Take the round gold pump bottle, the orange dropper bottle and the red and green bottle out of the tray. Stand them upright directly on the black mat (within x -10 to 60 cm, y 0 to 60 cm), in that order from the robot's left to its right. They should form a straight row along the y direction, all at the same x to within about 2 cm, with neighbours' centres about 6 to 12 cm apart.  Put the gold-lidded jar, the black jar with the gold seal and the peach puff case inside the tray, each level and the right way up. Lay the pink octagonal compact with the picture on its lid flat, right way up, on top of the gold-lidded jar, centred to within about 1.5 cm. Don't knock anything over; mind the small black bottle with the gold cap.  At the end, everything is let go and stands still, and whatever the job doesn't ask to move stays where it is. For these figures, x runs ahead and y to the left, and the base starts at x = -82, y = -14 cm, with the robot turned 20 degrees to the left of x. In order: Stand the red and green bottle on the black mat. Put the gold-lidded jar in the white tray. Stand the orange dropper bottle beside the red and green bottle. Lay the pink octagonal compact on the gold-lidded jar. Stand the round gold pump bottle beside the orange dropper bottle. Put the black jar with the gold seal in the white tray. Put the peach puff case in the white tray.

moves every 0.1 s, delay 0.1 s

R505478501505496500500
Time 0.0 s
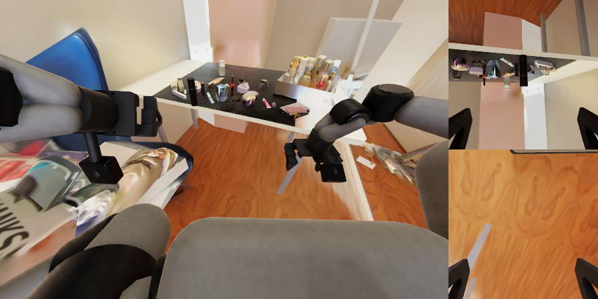C546 R563594314500600498400500502089e622528255 L456545312501563577400498503089e414563228

R512456502510492500500
R516441503513490499500
R517443501511490499500
R516445501511490499500
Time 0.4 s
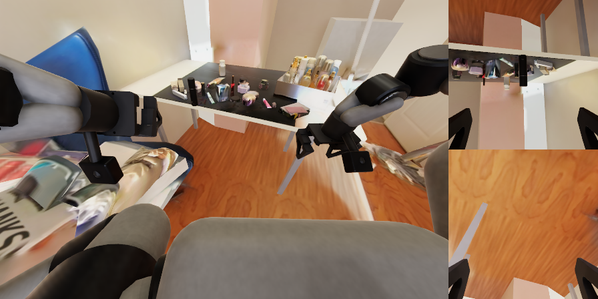C546 R567577315497599511400498491089e620513248 L456545312501563577400498503089e414563228

R517444503512491500500
R520443505513492500500
R519442504513492500500
R517443503512491501500
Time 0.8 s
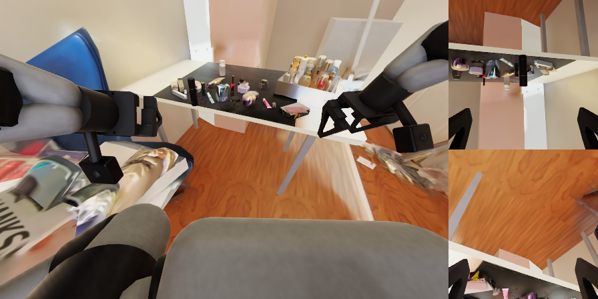C546 R571555316492596525403498477089e614498237 L456545312501563577400498503089e414563228

R517442504512491502500e494494480
R516442504512491503500
R512442504512490504500
R507464502508494502500
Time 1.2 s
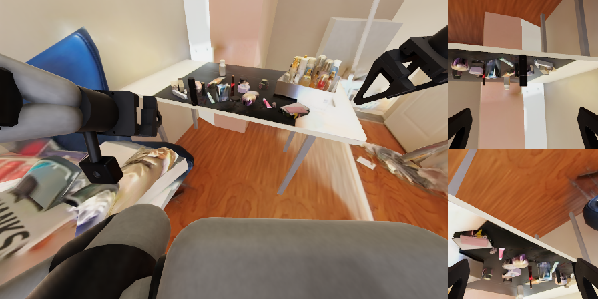C546 R578532316485591539407499464089e611495228 L456545312501563577400498503089e414563228

R503488501503498500500
R499503500
R500503500
R500503500
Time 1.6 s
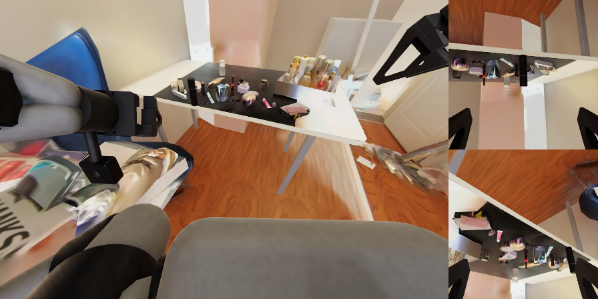C546 R579525317482588543408500461089e610494226 L456545312501563577400498503089e414562228

R500503500
R500503500
R500503500
R500503500
R500503500
R500503500
R500503500
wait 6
L500490504494496498500
L500479508489492497500
L501473511486489498500
L503478512490489497500
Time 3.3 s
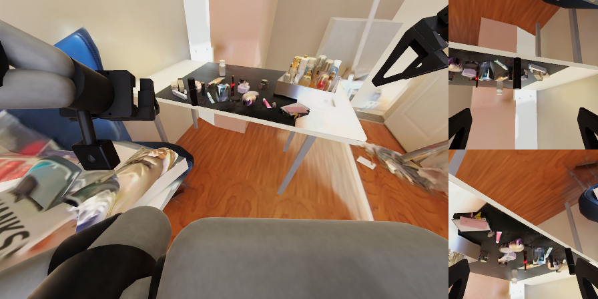C546 R579527317483589543408501461089e610493226 L455537315495570572400500493089e412553233

R500496499 L504491508490494498500
R502490500 L500495502493497502500
R502490499 L499486504495495499500
R502492499 L499486504495494499500
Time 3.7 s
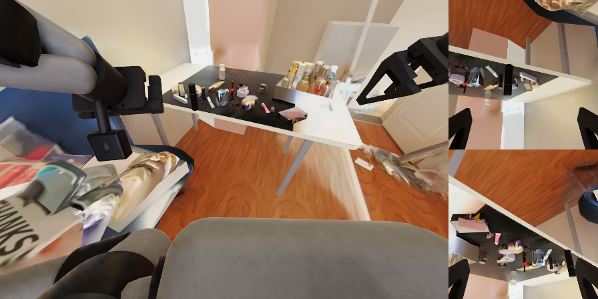C546 R575535321482589542409501460089e606492228 L452542321492577564401503485089e408549238

R502492499 L500489501494496501500
R502492499 L500487504494495499500
R501491499 L500486504495495499500
R502492500 L500488501494496502500
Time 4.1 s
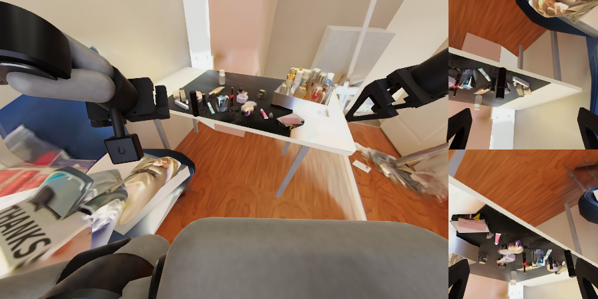C546 R578545321482589542408501460089e608494226 L455548322490580559402503479089e411550238

R502492500 L500494499496498503500
R503493500 L499494499
R502493500 L498496499
R502497500 L498500499
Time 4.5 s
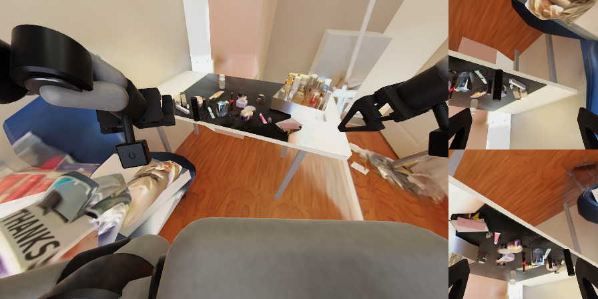C545 R579550322482589542408500460089e609493227 L456552323488582556403501477089e411550239

R502498500
R502498500
R502498500
R502498500
R502498500
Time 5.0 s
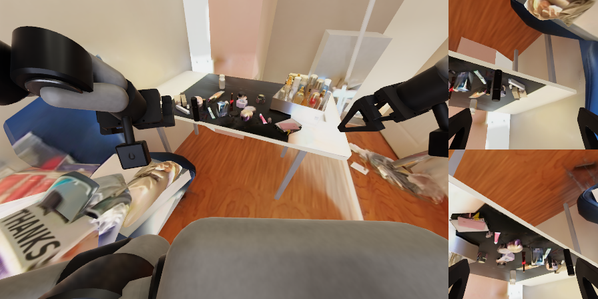C545 R579551322482589542408500460089e609493227 L456553323487582555403500477089e411550239

R502498500
hold
hold
hold
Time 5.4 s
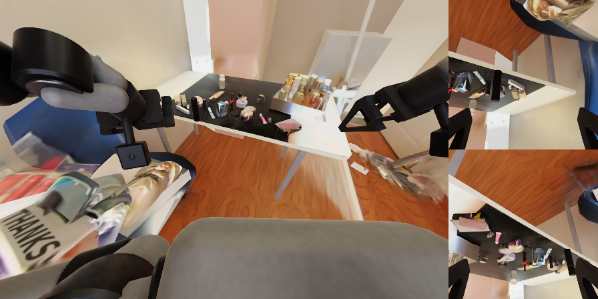C545 R579550322482589542408500460089e609493227 L456553323487582555403500477089e411550239

L500499501e500499501
L499499502e500498502
L498497504500500499500e499498503
L498496506e499497504
L497493508501499498500e498497506
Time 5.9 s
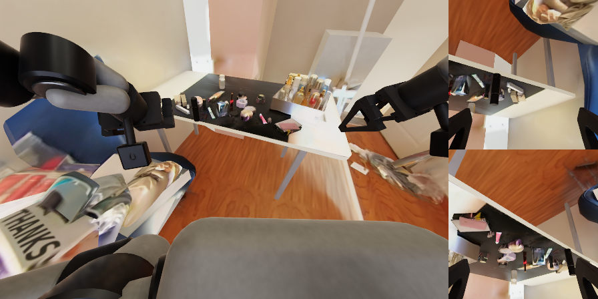C545 R579550322482589542408500460089e609493226 L455555324487584553403500476089e411550240

L496492510501498497500e498496507
L495490512501498497500e498496508
L494490513501498497500e498495509
L493489516501498496500e497494510
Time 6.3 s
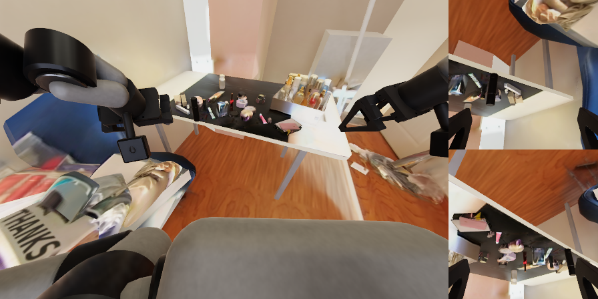C545 R579550322482589542408500460089e609493226 L453555327487585552404502473089e411549242

L495488517502498496500e497494511
L495486517502498495500e497493512
L495485517502498495500e497492512
L494484518502498495500e497491512
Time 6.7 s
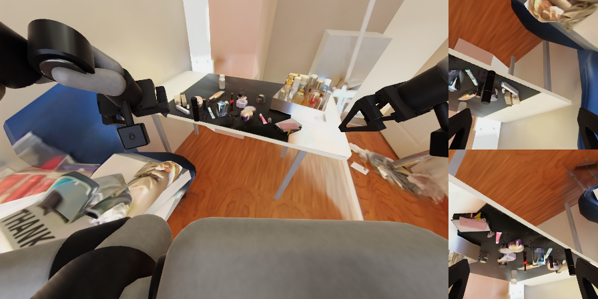C545 R579550322482589542408501460089e609493226 L451554333490586550405507470089e410547246

L494483519502497495500e497490513
L494482519502497494500e497489514
L495481519502498494500e498488514
L496479520502498494500e498486514
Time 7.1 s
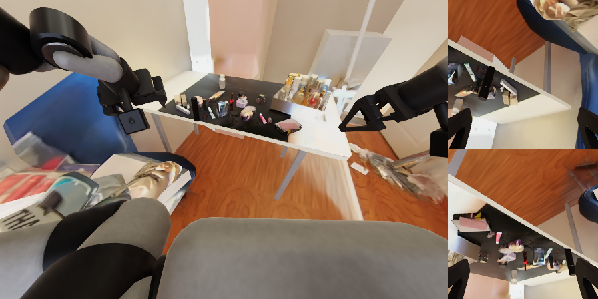C545 R579550322482589542408501460089e609493226 L448551340494587548407513466089e409544251

L497480519501498494500e498485514
L499479518501498494500e499485514
L500477518502498494500e499484513
L502475517502498494500e500482512
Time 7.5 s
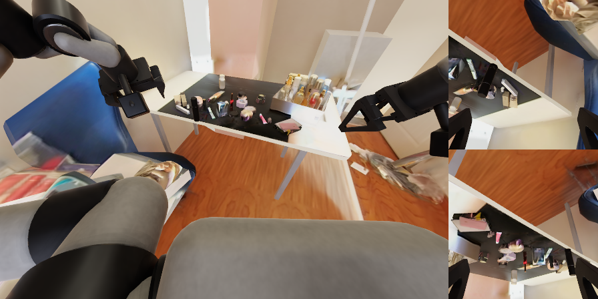C545 R579550322482589542408501460089e609493226 L448548347500589545409519463089e408540256

L503476516502498495500e501481511
L504477515502499495500e501480510
L506478513501499495500e502480509
L507479512500499495500e502479508
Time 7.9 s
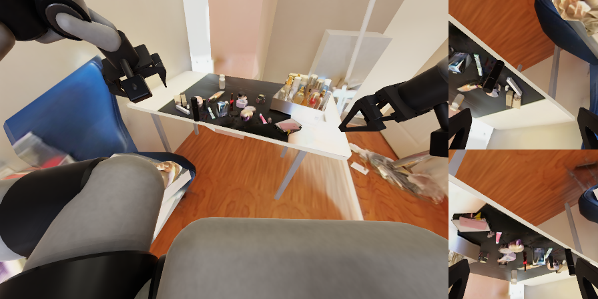C545 R579550322482589542408501460089e609493226 L449544353505590543411524460089e408533261

L509478510501500496500e503478507
L510477509501500497500e504477505
L511480507500500497500e505477504
L512481505e505477502
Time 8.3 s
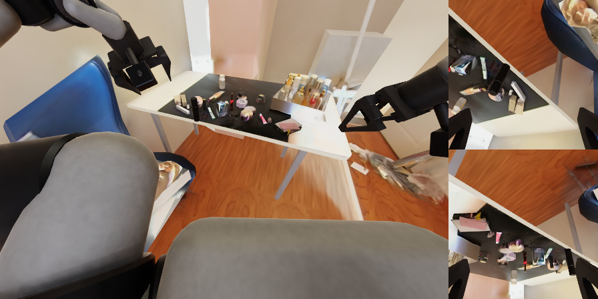C545 R579550322482589542408501460089e609493226 L453542355509592539413526459089e410526264

L513481503501500498500e505477500
L513485501499500499500e506476500
L512486500500500500500e507477499
L513484499501500500500e507477496
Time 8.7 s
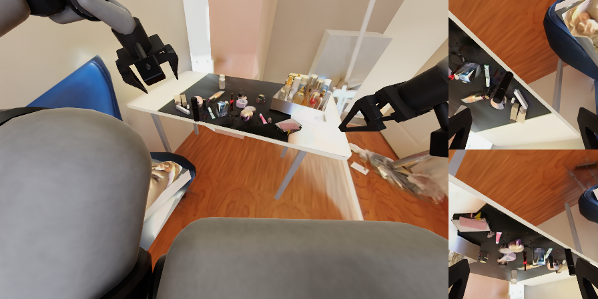C545 R579550322482589542408501460089e609493226 L458541355511593534413525458089e412518264

L512489496500500501500e508478495
L511491495500500501500e508479494
L510491494500500502500e508479493
L508493493500499502500e508480492
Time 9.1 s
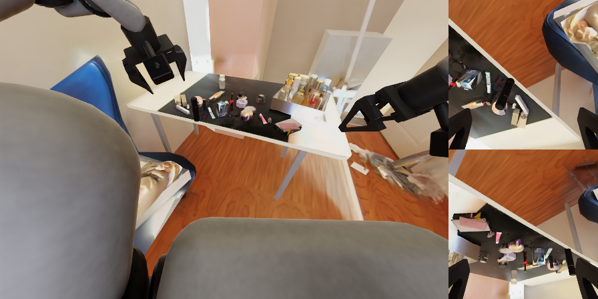C545 R579550322482589542408501460089e609493226 L463541352508595530412521457089e415510262

L507494493500499503500e508482491
L505496492500499503500e508483490
L504498491500499503500e508484490
L502498491501499504500e508484488
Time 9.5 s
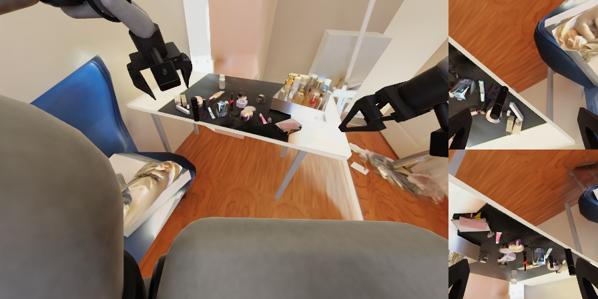C545 R579550322482589542408501460089e609493226 L465544348504596526412516456089e417505259

L500498492501498504500e508486488
L499498492501498504500e507487488
L497499492501498504500e507488488
L496500492501498504500e507490489
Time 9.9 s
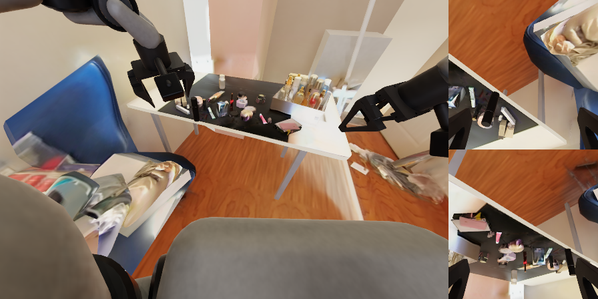C545 R579550322482589542408501460089e609493226 L465547343497597524412509454089e420500255

L495499493501498503500e506491489
L495499494501498503500e506492490
L494500495501498503500e505493491
L495499496501499503500e505493491
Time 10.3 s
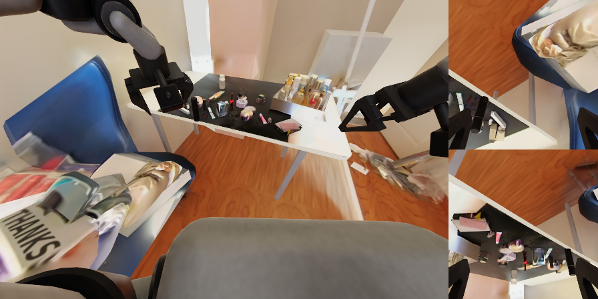C545 R579550322482589542408501460089e609493226 L463551339491597522412503452089e422497251

L495498497501498502500e504494492
L495497498e503495492
L496496499502499501500e502496493
L496497499e502497495
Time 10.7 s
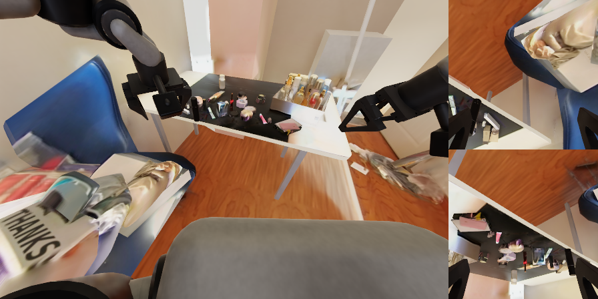C545 R579550322482589542408501460089e609493226 L462553336487597521413499451089e424496249

L497495501e501497496
L499495502e501498498
L499495503
L499496502
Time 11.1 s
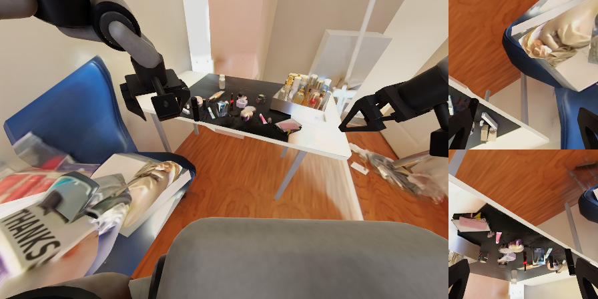C545 R579550322482589542408501460089e609493226 L461553336487597521413499450089e424495248

L499495502
L499495502
L499495502
L500496502
L500495502
L499496502
L499497502
L499497501
L500497501
L500497501
L500497501
L500497501
L500497501
L499497501
L499498501
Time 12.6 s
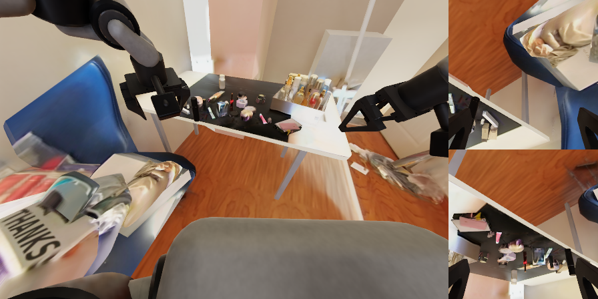C545 R579550322482589542408501460089e609493227 L461552336487597522413500450089e424495248

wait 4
B505501498
B510501494
B514502491
B518502490
B519502489
B519502489
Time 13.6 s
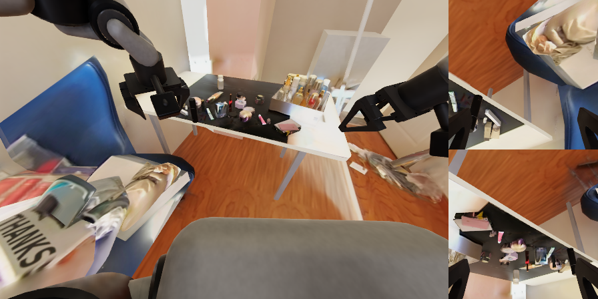C545 R576549323482589542408501460089e606492227 L457551337487597522413500450089e421494248

B519502489
B519503489
B519503489
B519503489
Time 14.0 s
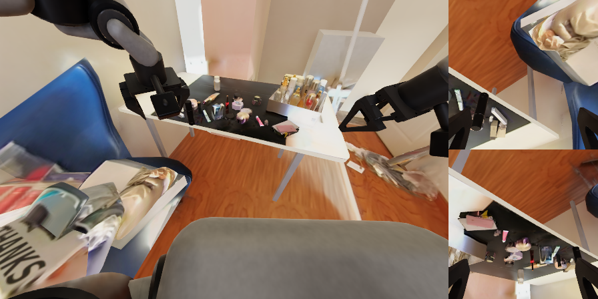C545 R579551322482589542408501461089e608494226 L460553336487597522413500450089e423496248

B519503489
B519502489
B519502489
B520502489
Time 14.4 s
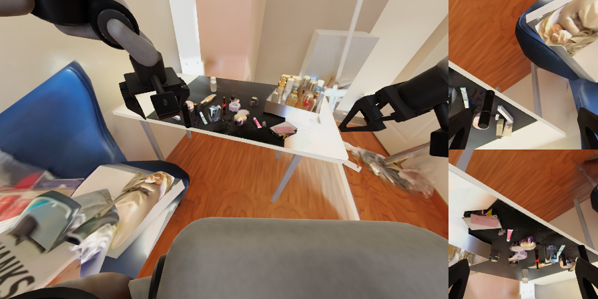C545 R579550323482589542408501460089e608492227 L460551337487597522413500450089e423494249

B520503489
B520503489
B519503489
B519503489
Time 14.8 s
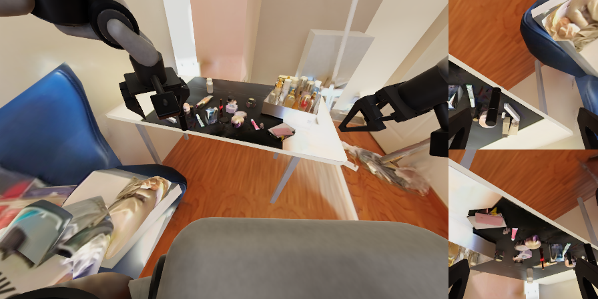C545 R577550322482589542408501461089e606492227 L458551337487597522413500450089e421494248

B519502489
B519502489
B519502489
B519502489
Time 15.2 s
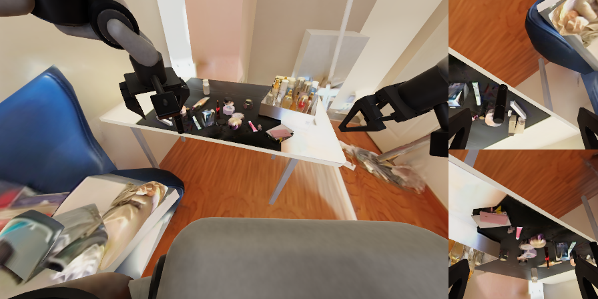C546 R579552321482589542408501460089e608495226 L460553335487597522414500450089e423497247

B519502489
B519502489
B519502489
B519502489
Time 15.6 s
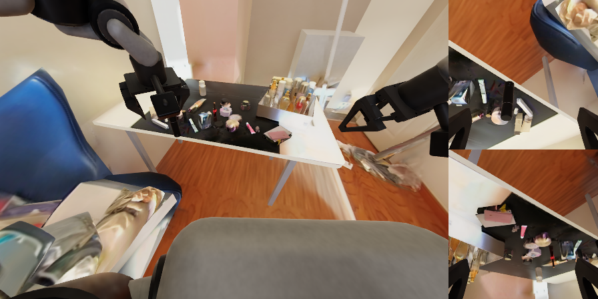C545 R577554322482589542408501460089e606496227 L458555336487597522413500450089e421498248

B520502489
B520501489
B520501489
B520501489
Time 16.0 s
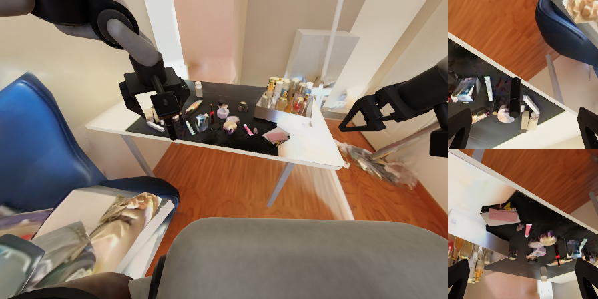C546 R582551322482589542408501461089e611494227 L463553337487597522413500450089e426496248

B519501489
B519501490
B519501490
B519501489
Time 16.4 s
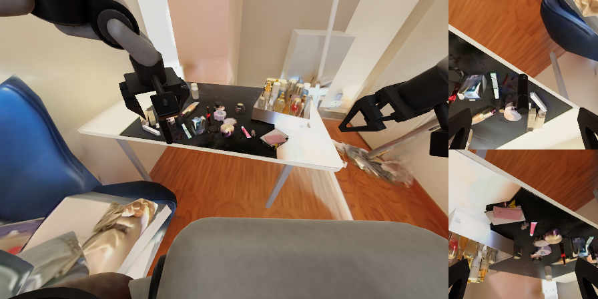C545 R578551326483589543408501462089e606493230 L459552341487597522413500451089e421496253

B519501489
B519501489
B519501489
B520501489
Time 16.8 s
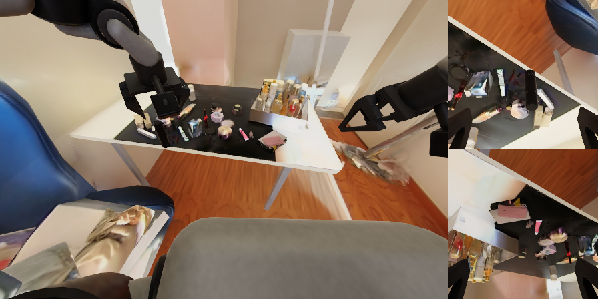C546 R578552321483589543408501461089e606494226 L459553337487597522413500451089e422496248

B520500489
B520500489
B520500489
B519501489
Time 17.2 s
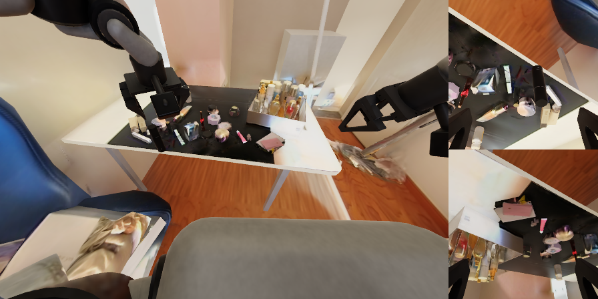C545 R581548324483589543408501461089e609491228 L462550339487597522413500451089e425493251

B519501489
B519501489
B519501489
B520501489
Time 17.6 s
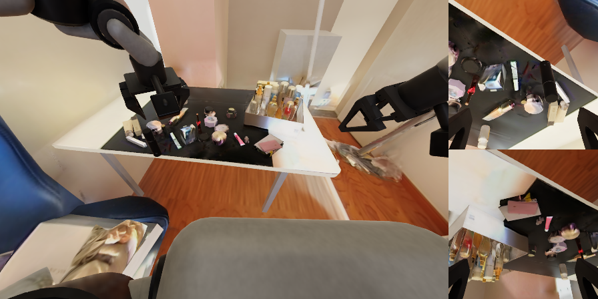C546 R578552322483589543408501461089e607495227 L459554337487597522413500450089e422497249

B520501489
B520501489
B520501489
B519501489
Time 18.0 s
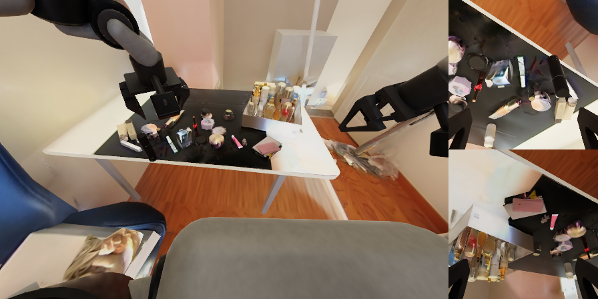C546 R579552322483589543408501461089e608495226 L460554337487597522413500451089e423497249

B519501489
B519501490
B519501489
B520501489
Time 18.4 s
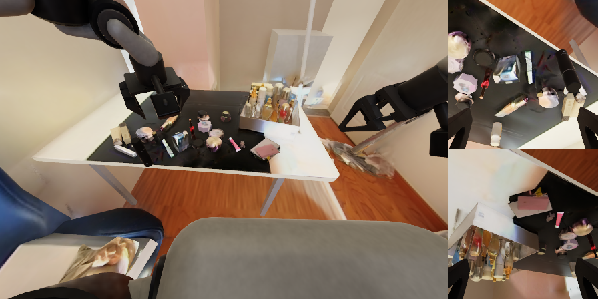C545 R579553321483589543408501461089e607496225 L460555336487597522413500451089e422498248

B520501489
B520501489
B520501489
B519501489
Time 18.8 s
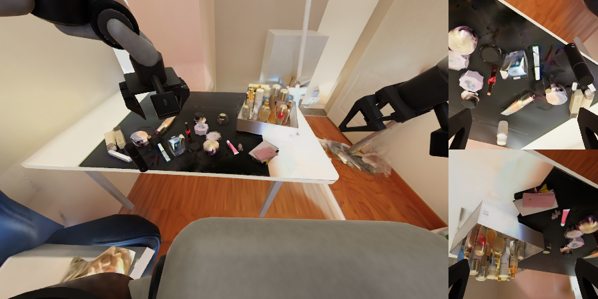C546 R575552323482589542408501460089e604495227 L456554337487597522413500450089e419497249

B519501489
B519501489
B520501489
B520501489
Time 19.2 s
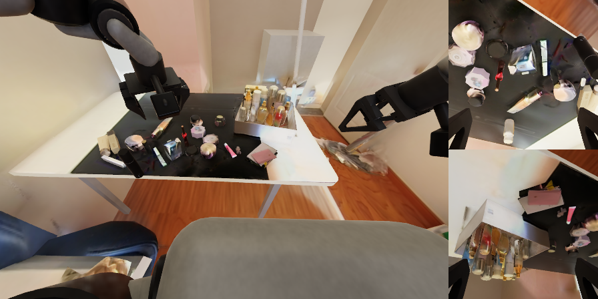C546 R580550323482589542408501460089e609493228 L461552337487597522413500450089e424495249

B520501489
B520501489
B515500493
B510500496
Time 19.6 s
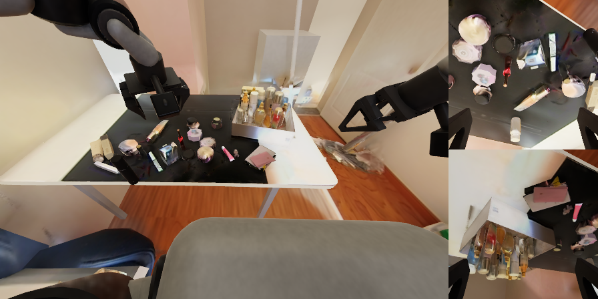C546 R580551321483589543408501461089e608494225 L461553337487597522413500451089e423496247

hold
hold
hold
hold
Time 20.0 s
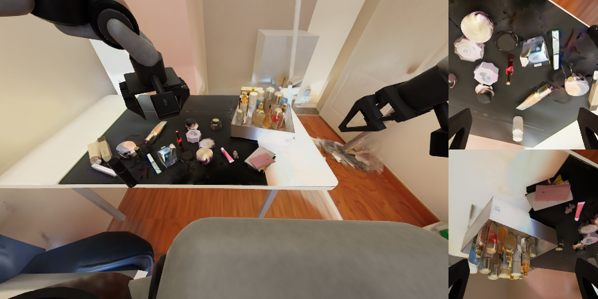C545 R581548322482589542408501461089e610491227 L462550337487597522413500450089e426493249

hold
B505498494
B510497489
B514496484
B517495482
B518495482
B519495482
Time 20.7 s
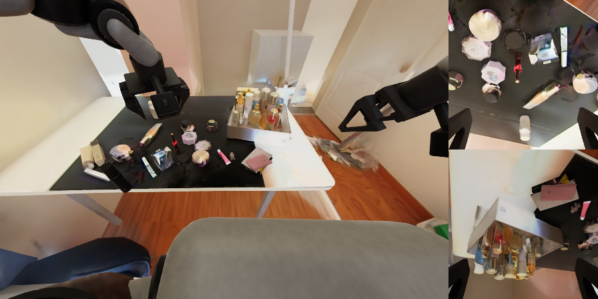C547 R581553321482589542408501461089e610496226 L462554335487597522413500450089e425498247

B519496482
B519496482
B519496481
B518495481
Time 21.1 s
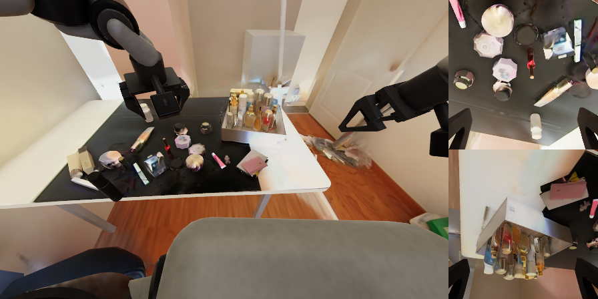C545 R579548321483589543408501461089e607491226 L460550336487597522413500451089e423493248

B518495481
B518495482
B518495482
B519496482
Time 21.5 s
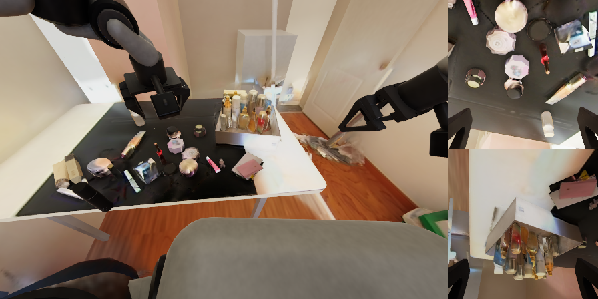C545 R577551323483589543408501461089e605493227 L458552339487597522413500451089e420495250

B519496482
B519496482
B519496482
B518495482
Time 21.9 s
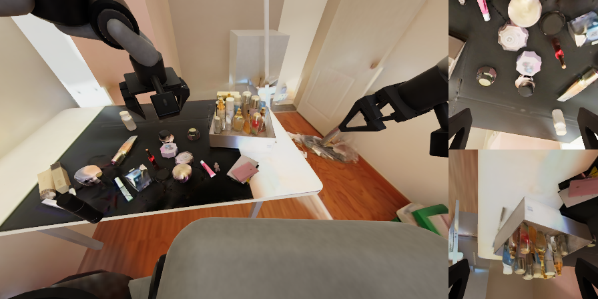C545 R579550323482589542408501461089e608493228 L460552338487597522413500450089e424495249

B518495481
B518495481
B518495481
B519496482
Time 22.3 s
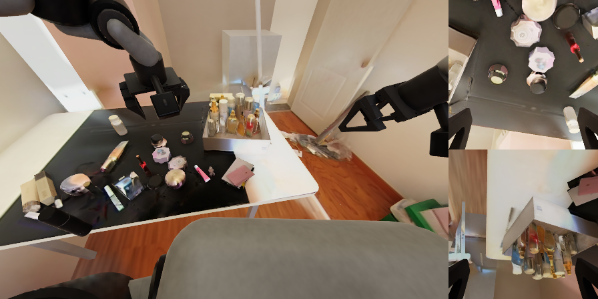C545 R582554322483589543408501462089e610497226 L464556338487597522413500451089e426499250

B519496482
B519496482
B519496482
B518496482
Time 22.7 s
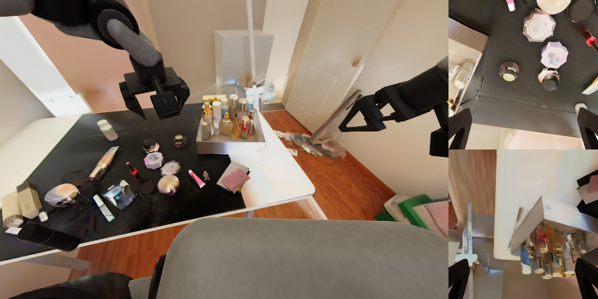C545 R579551322483589543408501461089e607493226 L460552337487597522413500451089e423495249

B518495482
B518495481
B519495481
B519496481
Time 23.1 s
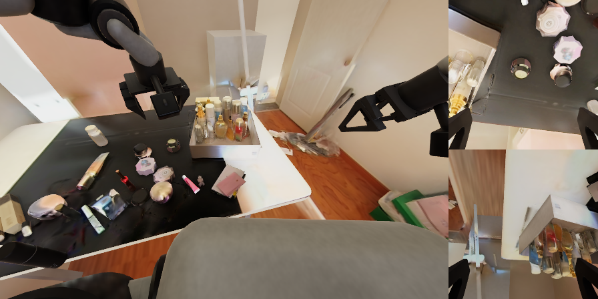C546 R579551321483589543408501461089e608493226 L460552336487597522413500450089e423495248

B519496482
B519496482
B518496482
B518496482
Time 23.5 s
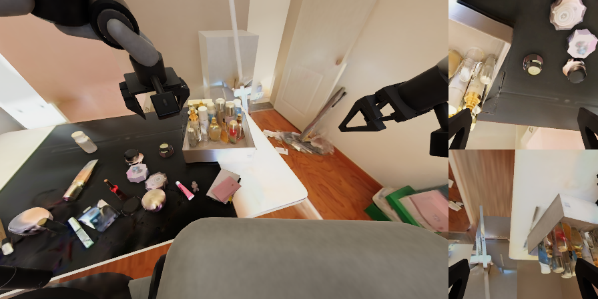C546 R580552323483589543408501461089e609495228 L462554338487597522413500451089e424497250

B518496482
B519496482
B519495482
B519495481
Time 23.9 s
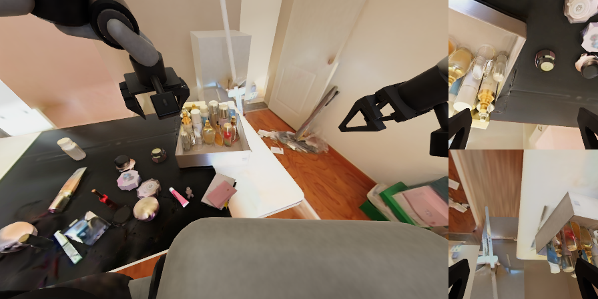C545 R581549321483589543407501462089e609492225 L462551338487597522413500451089e424494250

B519495481
B518496481
B514497487
B509498493
